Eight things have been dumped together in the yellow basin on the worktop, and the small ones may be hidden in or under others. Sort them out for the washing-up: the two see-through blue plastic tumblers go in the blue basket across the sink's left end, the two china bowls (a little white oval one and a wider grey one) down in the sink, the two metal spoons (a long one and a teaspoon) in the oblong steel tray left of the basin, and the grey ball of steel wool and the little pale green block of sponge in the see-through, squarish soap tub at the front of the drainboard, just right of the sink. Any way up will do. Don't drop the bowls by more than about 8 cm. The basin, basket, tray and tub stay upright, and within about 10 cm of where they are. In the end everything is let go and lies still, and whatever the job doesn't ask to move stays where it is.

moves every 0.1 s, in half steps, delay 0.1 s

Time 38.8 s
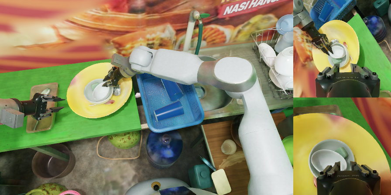C565 R445712367434574509507495600027e566621319 L417675325541580544478556420030e380628201

R496506500500500500473
R500502500500500500483
R502502502500500500491
R502502502500500500491
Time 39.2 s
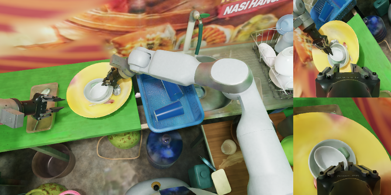C565 R444713367433574508507495600010e564622319 L417675325541580544478556420030e380628201

R502502502500500500491
R506484500
R510466499
R529434488
R540412475500500502493
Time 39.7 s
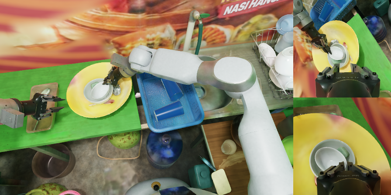C565 R447710367434575508507495600007e567619319 L417675325541580544478556420030e380628201

R542402459500498502494
R535404447500498502494
R529406440
R531404440
